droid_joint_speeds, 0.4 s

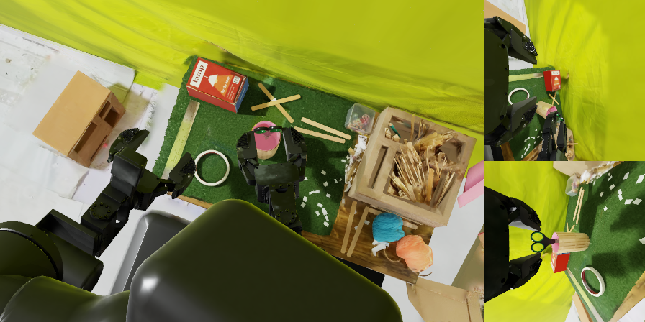R joints 15 -1 33 -90 -175 -16 9, 353 60 157, 74 36 -57, -44 90 1, 58. L joints 47 15 -2 -116 9 9 0, 265 233 195, 80 -11 -59, -15 -99 -1, 82. Camera 138 35 1212, 13 5 -99, 34 -94 0

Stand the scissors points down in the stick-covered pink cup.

[-0.08, 0.00, 0.03, 0.23, -0.06, 0.16, 0.03, 0.46, 0.00, 0.00, 0.00, 0.00, 0.00, 0.00, 0.00, 0.00]
